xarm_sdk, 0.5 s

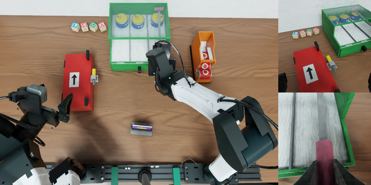R 446 -67 112, 76 -6 -64, -1 -100 8, 19. L 247 279 260, 89 -29 -34, -30 -95 1, 94. Camera 72 39 785, 32 -2 -95, 0 -100 3
right.set_servo_cartesian([446.5, -66.6, 111.9, 172.6, -49.6, 5.1])
right.set_gripper_position(170)
left.set_servo_cartesian([247.2, 279.2, 260.0, 178.3, -70.0, -16.1])
left.set_gripper_position(850)

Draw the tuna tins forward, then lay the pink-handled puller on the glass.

right.set_servo_cartesian([349.6, -69.8, 124.7, 173.1, -50.6, 4.3])
right.set_gripper_position(0)
left.set_servo_cartesian([247.2, 279.1, 259.8, 178.3, -70.0, -16.2])
